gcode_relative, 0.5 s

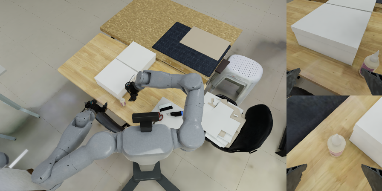R 413 101 143, 0 49 -87, 100 1 1, 75. L 358 297 178, 78 -23 -58, -28 -96 1, 83. Camera -182 18 1267, 47 -2 -89, -7 -100 -2

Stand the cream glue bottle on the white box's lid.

T1 G91 G1 X3.9 Y5.6 Z-0.3 A-0.1 B-0.2 C-0.1 S74.3
